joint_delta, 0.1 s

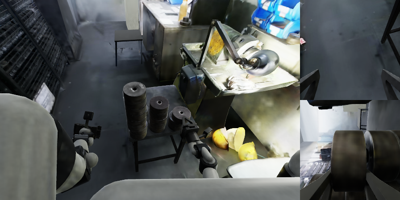R joints 27 -3 8 -97 76 21 -20, 542 -155 116, 98 18 -2, -2 -1 -100, 40. L joints -12 4 26 -41 -23 -1 -15, 577 361 -1, 75 10 -66, -2 -98 -18, 89. Torso joints 553. Base. Camera 64 58 723, 72 -5 -69, -3 -100 4

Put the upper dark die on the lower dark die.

R502500500495499500499487 B500500500
